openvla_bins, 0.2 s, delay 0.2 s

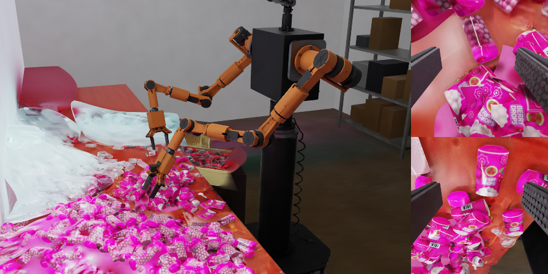R -229 56 2242, 15 98 10, 83 -18 53, 71. L -238 232 1795, -48 88 6, -49 -32 81, 68. Camera 910, 0 -94 -34

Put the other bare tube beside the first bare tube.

128 128 128 128 128 128 253 123 136 128 128 129 128 236
